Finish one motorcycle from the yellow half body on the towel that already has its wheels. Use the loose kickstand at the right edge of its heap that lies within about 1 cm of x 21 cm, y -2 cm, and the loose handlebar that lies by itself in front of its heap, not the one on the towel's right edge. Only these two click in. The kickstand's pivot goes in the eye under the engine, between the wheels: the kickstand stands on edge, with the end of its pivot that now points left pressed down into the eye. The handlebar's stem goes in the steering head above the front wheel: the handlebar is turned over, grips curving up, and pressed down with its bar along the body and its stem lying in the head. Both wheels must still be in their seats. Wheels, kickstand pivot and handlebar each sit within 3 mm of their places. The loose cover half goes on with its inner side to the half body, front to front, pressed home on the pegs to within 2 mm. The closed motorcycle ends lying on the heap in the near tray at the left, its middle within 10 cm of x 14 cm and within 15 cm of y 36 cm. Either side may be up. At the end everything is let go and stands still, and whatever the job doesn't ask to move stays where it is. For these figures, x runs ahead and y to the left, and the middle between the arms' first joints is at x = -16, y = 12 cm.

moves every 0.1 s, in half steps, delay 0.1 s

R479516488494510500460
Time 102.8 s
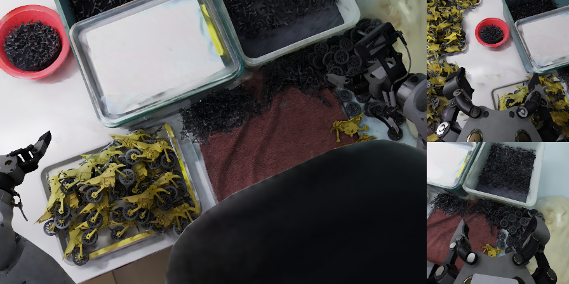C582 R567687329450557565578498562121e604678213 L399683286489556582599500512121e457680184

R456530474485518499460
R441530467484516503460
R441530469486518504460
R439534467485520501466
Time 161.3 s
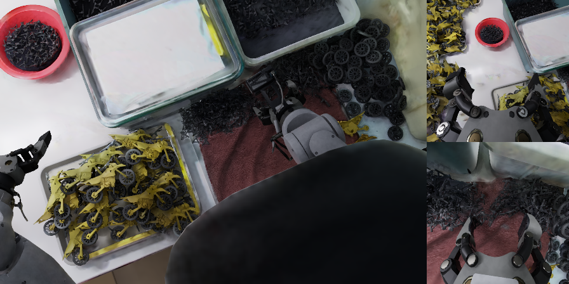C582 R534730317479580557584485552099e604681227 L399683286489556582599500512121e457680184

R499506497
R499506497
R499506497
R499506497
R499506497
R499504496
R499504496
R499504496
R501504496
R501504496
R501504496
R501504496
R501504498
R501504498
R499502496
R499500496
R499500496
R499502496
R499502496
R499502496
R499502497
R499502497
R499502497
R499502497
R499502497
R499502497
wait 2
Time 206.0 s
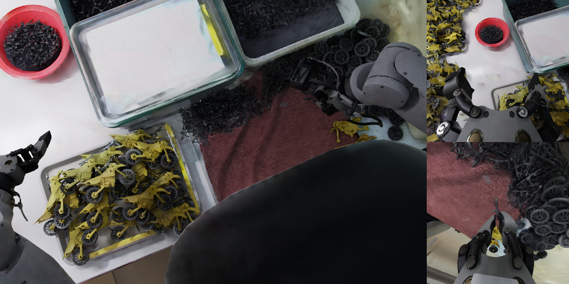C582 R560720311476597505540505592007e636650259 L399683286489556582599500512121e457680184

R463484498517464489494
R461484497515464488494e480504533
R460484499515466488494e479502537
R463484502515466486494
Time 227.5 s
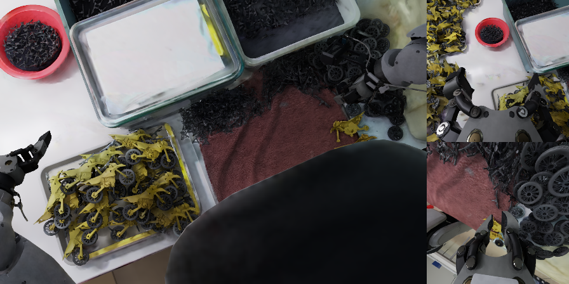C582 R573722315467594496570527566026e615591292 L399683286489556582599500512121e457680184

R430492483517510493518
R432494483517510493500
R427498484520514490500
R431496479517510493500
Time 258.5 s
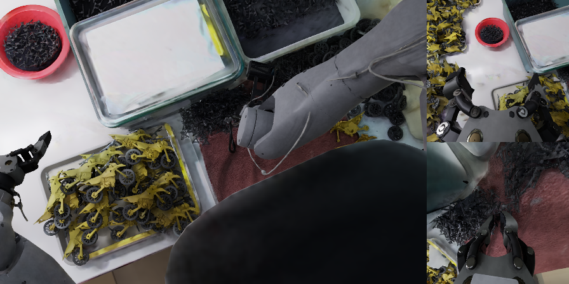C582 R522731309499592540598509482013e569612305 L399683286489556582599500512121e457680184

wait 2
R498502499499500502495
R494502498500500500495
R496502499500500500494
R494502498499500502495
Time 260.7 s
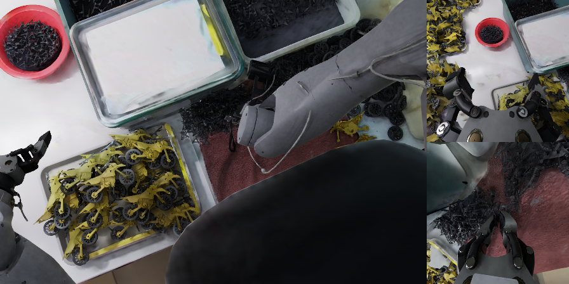C582 R522731309498592538598510481009e570612305 L399683286489556582599500512121e457680184

hold
hold
hold
R500498500497502501500
R500498500495504503500
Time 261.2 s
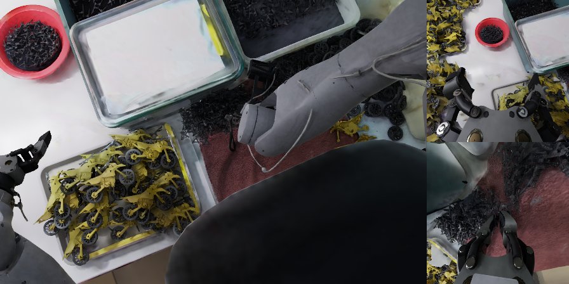C582 R522730309498593537598510481009e571611305 L399683286489556582599500512121e457680184

R500498500492506504500
R505500504493506502500
R505500504491506501500
R505502504491508501500
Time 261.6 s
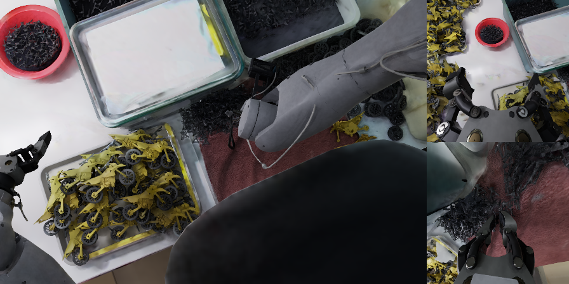C582 R521730308497595532597511478009e573611305 L399683286489556582599500512121e457680184

R505500504493508502500
R505500504492506504500
R505500504495504503500
R504500506
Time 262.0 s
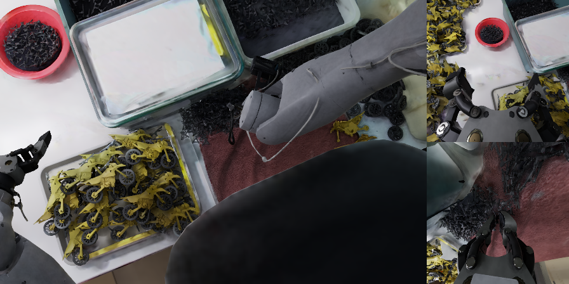C582 R521730308496596527596512474009e575610306 L399683286489556582599500512121e457680184

R504502506
R504502506
R504502506
R504502506
R503500503
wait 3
R502502501496502499500
R502502501491502501500
R502500501490504503500
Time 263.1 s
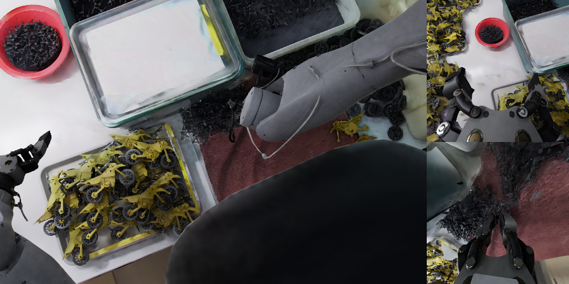C582 R522730309496597525595511472009e576610306 L399683286489556582599500512121e457680184

R502498501490504503500
R502498501489504501500
R502500501489502501500
R503500499489502502500
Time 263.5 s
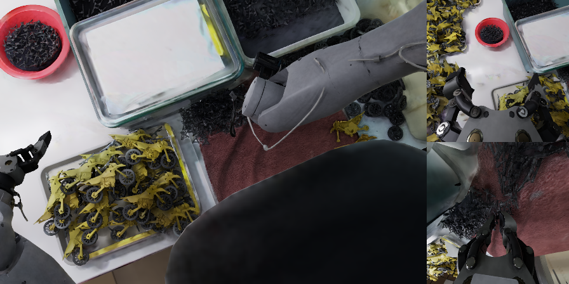C582 R522730309495598519595510470009e578610306 L399683286489556582599500512121e457680184

R503500499489504502500
R503500499493502502500
hold
hold
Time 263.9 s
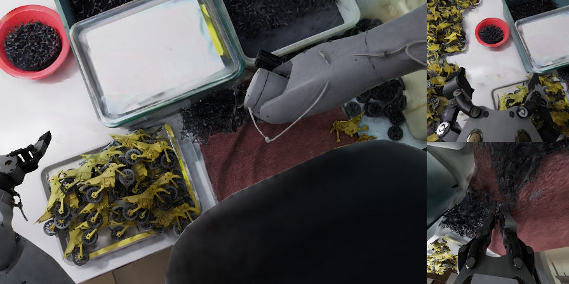C582 R522730309494599513594510468009e580609306 L399683286489556582599500512121e457680184

hold
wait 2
R503500499499502504500
R503500497496502505500
R503500497496500505500
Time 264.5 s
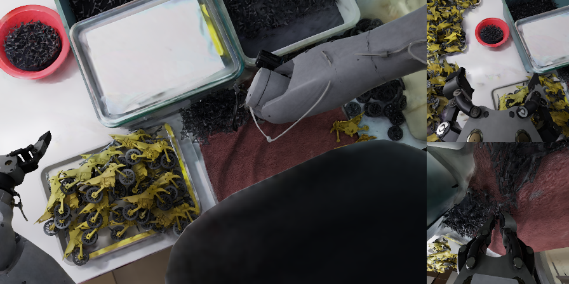C582 R523730308492599512594512467009e581609306 L399683286489556582599500512121e457680184

R503500497498500506500
R503500497497502508500
hold
hold
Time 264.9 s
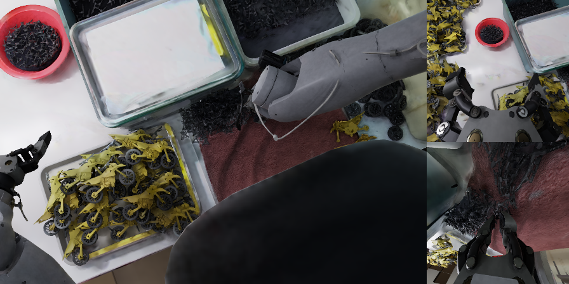C582 R523730308488599511593515467009e584609306 L399683286489556582599500512121e457680184

hold
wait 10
R501500498498498499500
R503500499496498499500
R503500497496498501500
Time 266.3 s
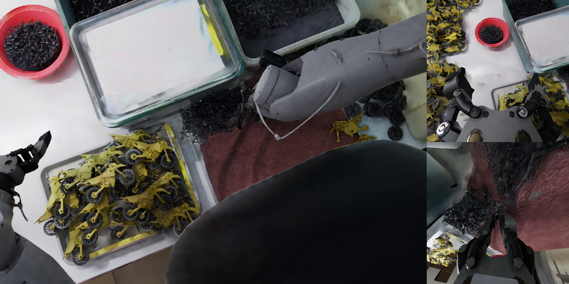C582 R523729308488599510593514467009e585609305 L399683286489556582599500512121e457680184

R503500497496498501500
R503500497494498500500
R503500497494498500500
R501500498
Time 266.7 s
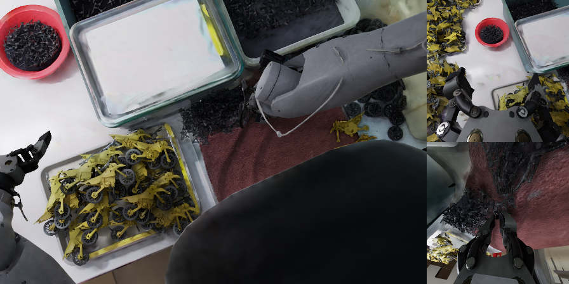C582 R524729308488599507594514468009e585609305 L399683286489556582599500512121e457680184

hold
hold
hold
R501498498
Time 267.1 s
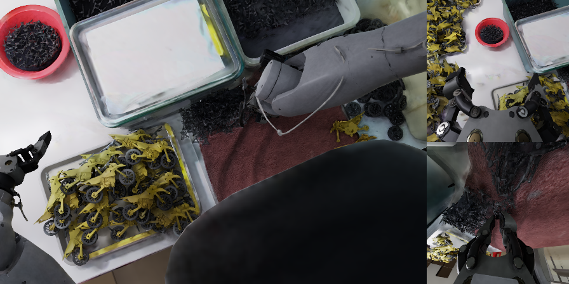C582 R524729308488599506594514468009e585609305 L399683286489556582599500512121e457680184

hold
R499498497
R497496497500498500500
R497498497
hold
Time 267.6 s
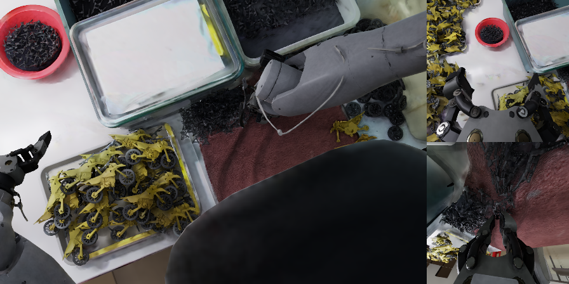C582 R524729307488599506594513468009e585608305 L399683286489556582599500512121e457680184

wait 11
R498498499
R498496499
R498494499
R500494500
R500496500
R501496503
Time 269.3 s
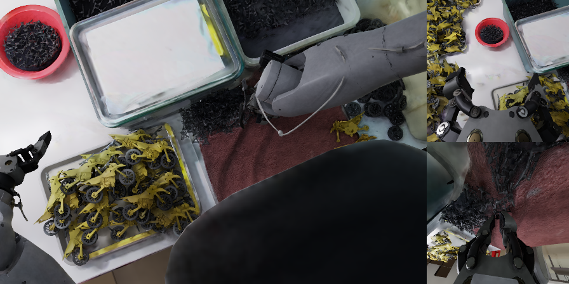C582 R524728307488599506594513469009e586608305 L399683286489556582599500512121e457680184

R501496504
R501498504
R500498506
R500498506
R500498506
R501498504
R501498504
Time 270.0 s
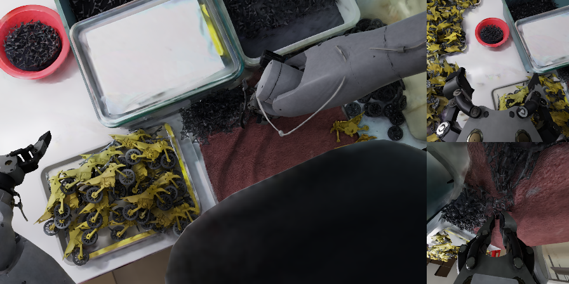C582 R524728307488599506594513469009e586608305 L399683286489556582599500512121e457680184

hold
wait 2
R500492500
R501486498
R501480496
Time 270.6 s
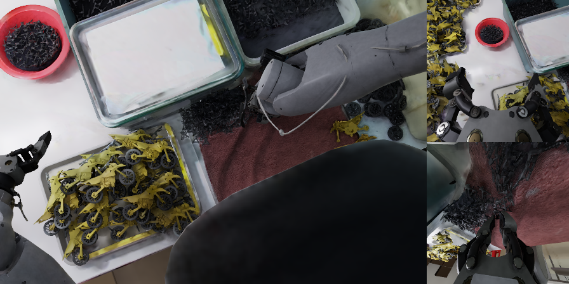C582 R524727307488599506594513468009e587607305 L399683286489556582599500512121e456680184

R501478496
R506476489 Le488498485
R511476480 Le487496483
R519476468499494504500
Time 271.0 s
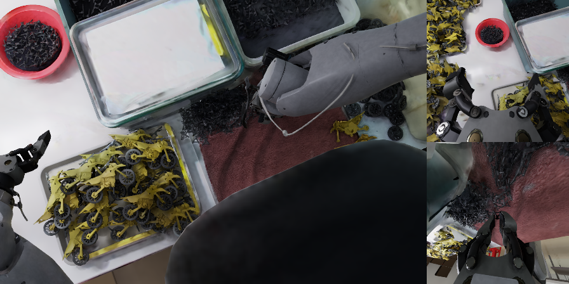C582 R525723306488599506594513468009e589604304 L399682286489556582599500513121e456680183

R524476462500488506500
R518484472501476511500
R509490486499468515500
R509494499499468516500
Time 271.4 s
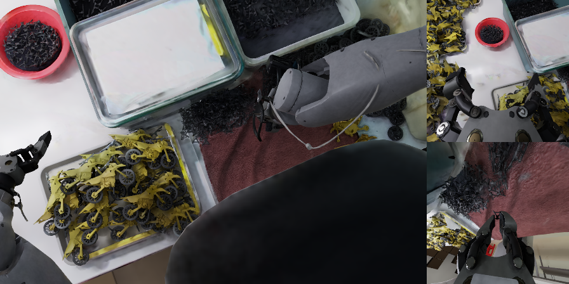C582 R528719300479598503597521485009e596601303 L399683286489556582599500512121e455680182

R508494501501468517500 Le488496485
R508496501501468515500 Le488496485
R506496500501466515500
R505496504501466515500
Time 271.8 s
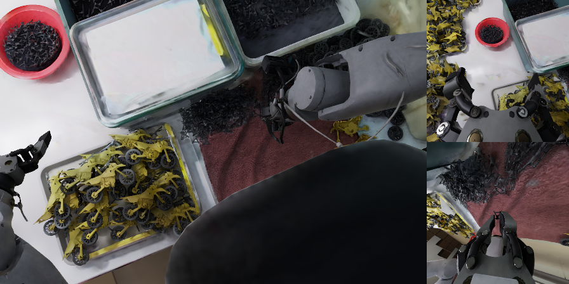C582 R528718299467594497594533509009e602599301 L399683285489556582599501512121e454680180

R508498507501468515500
R508498507501468515500
R508498507501468515500
R506496508501466515500
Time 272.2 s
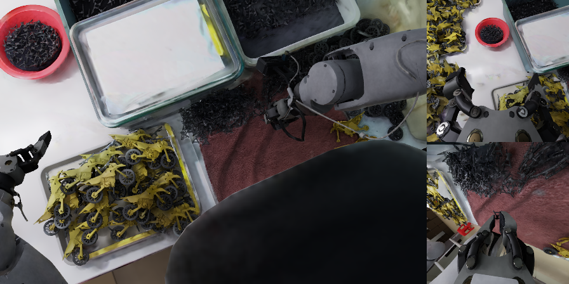C582 R529717299458590488584544532009e604598300 L399683286489556582599500512121e453680180

R506498506501466515500
R508498507501468515500 Le491498490
R509500505501468515500 Le491496489
R507500504504466514500
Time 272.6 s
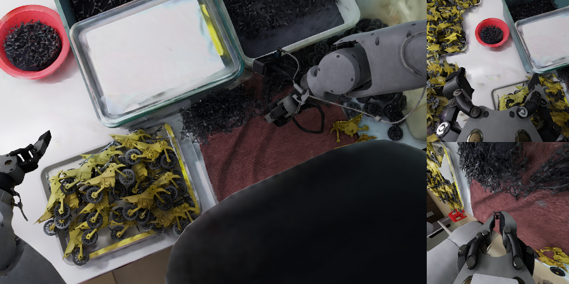C582 R530716299452584477567553552009e604598300 L399683285489556582599501512121e453679179

R507500504506466515500
R506500502508466513500
R506500502510466514500
R503498499512466515500
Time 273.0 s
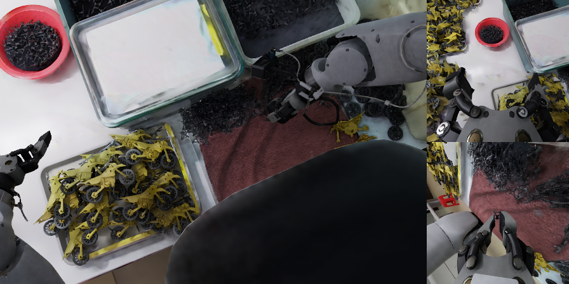C582 R531715299449580468545556569009e604599300 L399683286489556582599500512121e452679179

R504500499513468513500
R503500497515470511500
R503498499519470513500
R502496494521470513500
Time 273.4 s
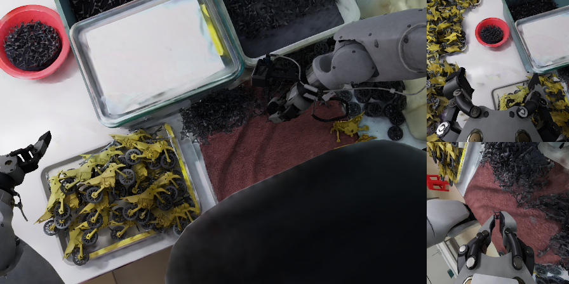C582 R531715299449579466525551582009e603600300 L399683286489556582599500512121e452679179

R501496492521472513500
R499496489523474514500
R499496491525476515500
R501496492521482512500 L531504496496510499460
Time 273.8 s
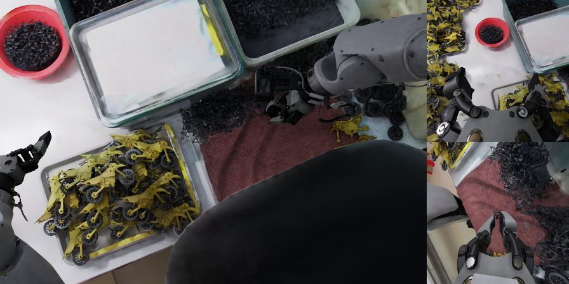C582 R531714298448580470500535594009e606599299 L399683286489556582599500512121e452679178

R501496492518486508500 L561508493492520497460e490494473
R499496491518486508500 L575508492492524497460e486492468
R498496493511492506500e517504493 L547506493494516500460
R500498494511492506500e520506492 L547508493494516500460
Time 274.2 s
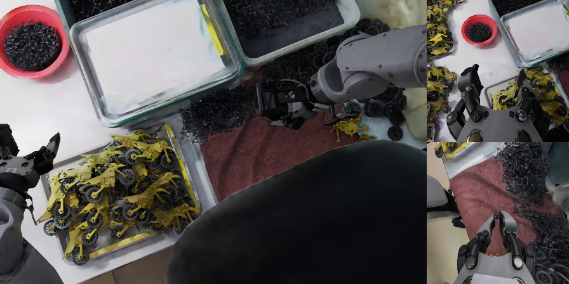C582 R531714296446581475490524597009e609599297 L411684284501559580600499499064e450678174

R499498496516490508500 L562508491492522497460
R497496490520488509500 L575510490491524497461e474486472
R498496493513494506500 L547506493494514500475e468484470
R498496493511494506500 L547508493494516500490
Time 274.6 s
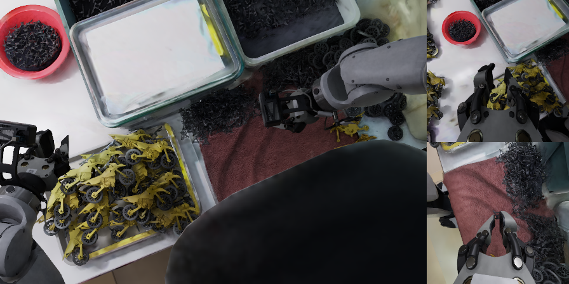C582 R531713296444580480482512598009e613599296 L423685283513563576599497487009e447676171

R499498496516492508500 L562508491492522497500
R499498491520490509500 L575508490492526499500
R501498492513494506500 L547504493494516500500e462480481
R501498492511494506500 L549506493494516498500e454474480
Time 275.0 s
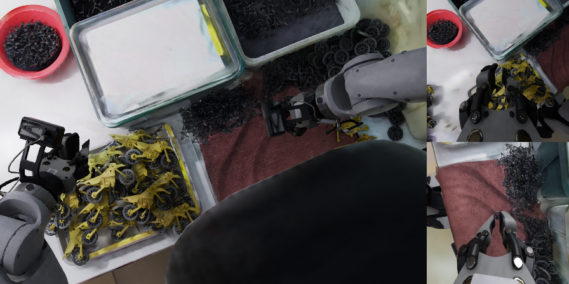C582 R531713295441580486476499597009e615600294 L435686282524566571596494473009e443674168

R500498494517492506500 L560510491492522499500
R499498489520490509500 L577510490492526497500
R499498491513494506500 L548504495496516501500e465482497
R501500492511494506500 L546504495494516500500e456476498
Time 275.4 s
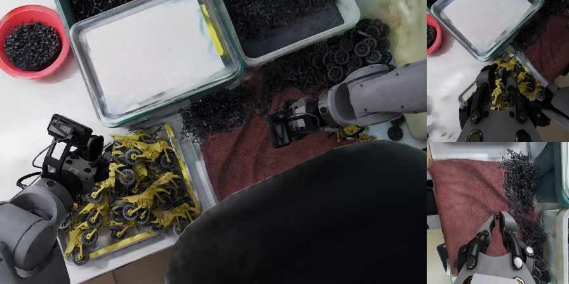C582 R531713294438578492471486595009e618600293 L446688280534569564592491461009e437671167

R500498494519492506500 L560506491492522499500
R499498489521490507500 L575506492492526497500
R499498491511494506500 L548502495496516499500e467482510
R500498494513494506500 L547504499496516499500e459478516
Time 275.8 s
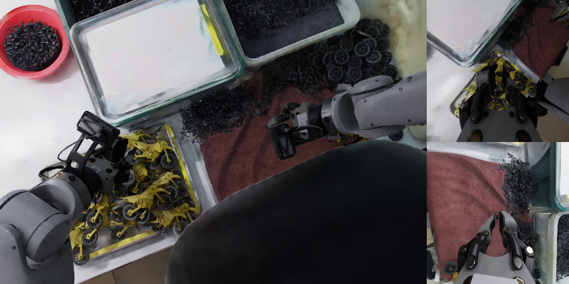C582 R531712293435576498467474591009e619601292 L458689278544571555585487450009e431668169

R500498494521492507500 L558508497492524499500
R500500487521492507500 L570508498492526499500
R500500487520492509500 L570506505492526499500
R500500487522492510500 L575506511491528497500e467488567
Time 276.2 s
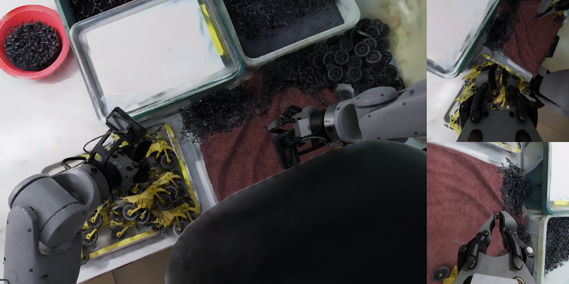C582 R530711293430571506464457583009e620602292 L471691277553574543576482437009e425666176

R502502488521494507500 L563504513492526497500e461478565
R500502487521494507500 L554508514494526500500
R500500487525494508500 L562508521492530497500
R500502487519496506500 L556506521492524497500e493490578
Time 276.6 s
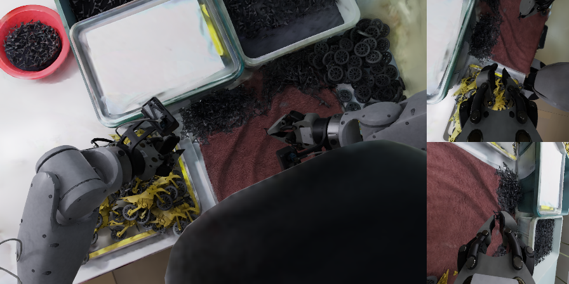C582 R530711292425564515464440571009e620605292 L484693280562574527561476425009e422665190

R500504487519496506500 L554504527492524497500e490480585
R497502490527498509500 L555508529490530499500
R500504487521498507500 L547504529492524499500
R497504484518500508500 L548504533494524498500e512476584
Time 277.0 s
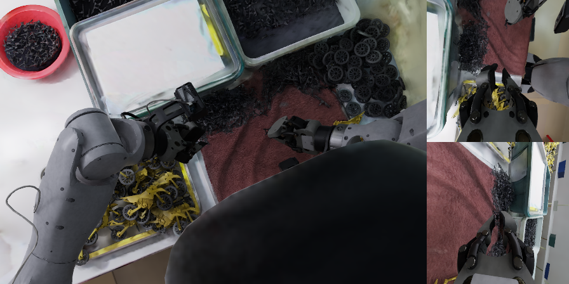C582 R529711291421556524467427560009e618609294 L495694284567574511547470417009e424663207

R494500492524504510500 L555508536492528497500e516466596
R497506490519502506500 L544506532494524500500
R497506490519506506500e520556484 L547506531492524499500
R494502498522510510500e530568474 L551510530492524499500
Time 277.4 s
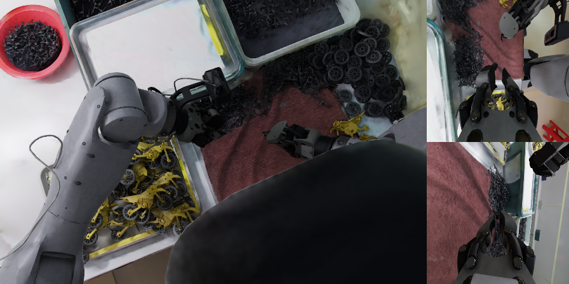C582 R528710290418546534473416547008e617617295 L505696290569573494531464412009e428658223

R503506499516514510500 L550508527494520498500e529458575
R501506498516514510500 L538514517496514499500e514460553
R497506497516512508500e508560482 L524522510497510503500
R494508494515510507500e510558476 L526518505497506501500
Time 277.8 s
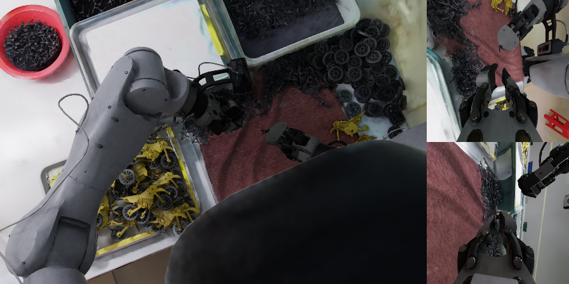C582 R527709290419534547483409537008e620628291 L513699293568571484520460411009e434653233

R501506498509510505500 L520510505
R499506497507508504500 L515510501e492476516
R496502499509506505500 L511510498e486472516
R495504496509506505500e506532483 L501514498
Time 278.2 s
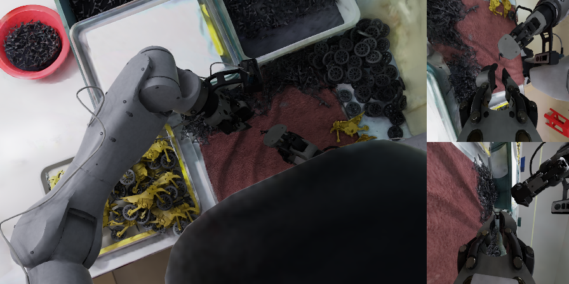C582 R527710290421528554488406531008e621635289 L517701293569570483519459411009e436652236

R497504497507504504500e509530480 L504510499
R502506501506506502500 L508508501
R501504503508506503500 L509508499e501490509
R496502499507504504500 L510510497e499488510
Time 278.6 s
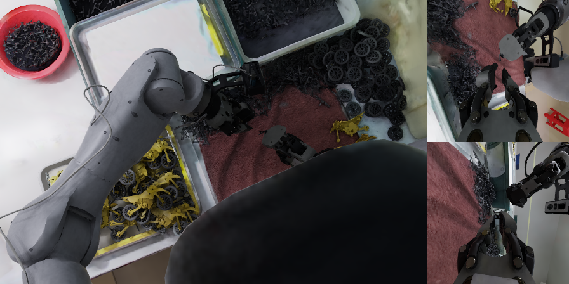C582 R526710290422522559492404525008e621640286 L519703293569571483519460411009e435650237

R497502497 L502506501
R499502497e508510488
Re508508488
R504504501
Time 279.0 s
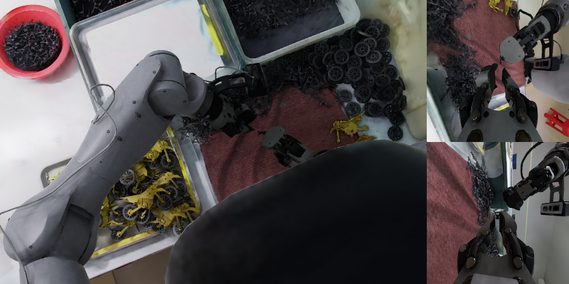C582 R526709290422520560494403524008e621642285 L519704292568571483520460411009e435649238

hold
hold
hold
hold
hold
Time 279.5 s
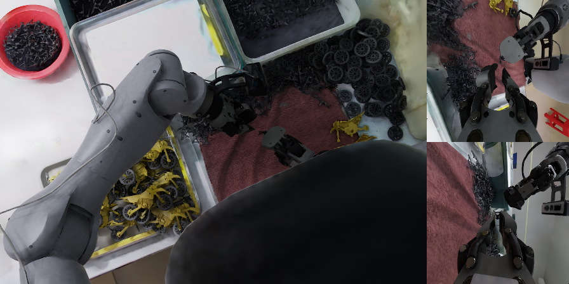C582 R526710290422520560494403524008e621643285 L519704293568571483520460411009e435649238

hold
hold
L509508492513500505500
L515512488523500508500
L517508482518502504500
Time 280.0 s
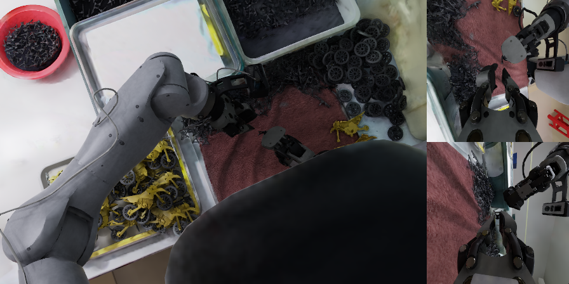C582 R526710290422520560494403524008e621643285 L520705293566574488521466408009e434650237

L513508487509500503500
L509510492
L509508492502500501500
L508508496
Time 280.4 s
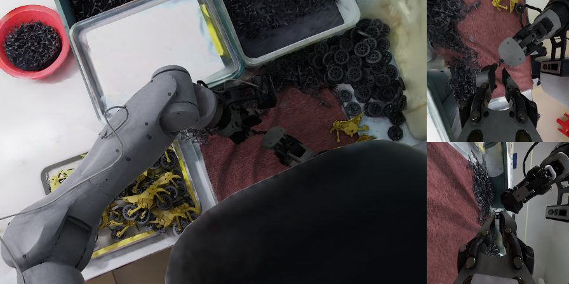C582 R526710290422520560494403524008e621643285 L522707291564576493522473406009e433652234

L510508495
L512510496
L510512497
L507508498
